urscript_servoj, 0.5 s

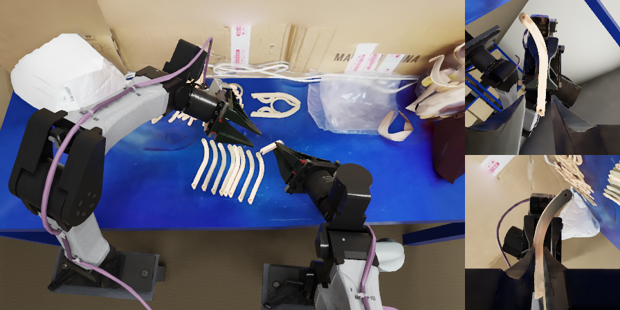R joints 1 41 12 3 -25 116, 263 -125 151, 81 43 -40, -57 39 -73, 8. L joints -22 109 72 -30 66 -67, 282 -63 164, -19 -91 -37, 60 -41 69, 28. Camera 11 -41 815, 33 2 -94, 8 -100 1
servoj([0.0191, 0.7184, 0.2176, 0.0456, -0.4336, 2.0268]) # right
rq_move(231) # right
servoj([-0.3794, 1.9065, 1.2565, -0.5182, 1.1498, -1.1717]) # left
rq_move(173) # left

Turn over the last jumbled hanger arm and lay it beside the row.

servoj([0.0190, 0.7184, 0.2174, 0.0465, -0.4340, 2.0272]) # right
rq_move(255) # right
servoj([-0.3922, 1.8990, 1.2679, -0.5224, 1.1597, -1.1666]) # left
